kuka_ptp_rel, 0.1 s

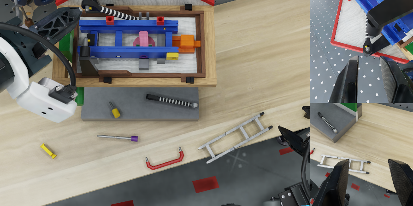R joints -1 -91 50 -28 62 -22 -18, 205 -195 138, 72 32 -61, 40 -92 0, 49. L joints -65 55 -6 21 38 -65 -38, 367 103 330, 54 -74 -40, 13 55 -83, 25. Camera 116 59 791, 26 -6 -96, -24 -97 0

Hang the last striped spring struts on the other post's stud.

L: PTP_REL {A1 0.19, A2 0.39, A3 0.12, A4 -0.02, A5 -0.38, A6 -0.20, A7 -0.05}
L: GRIP(25.2)
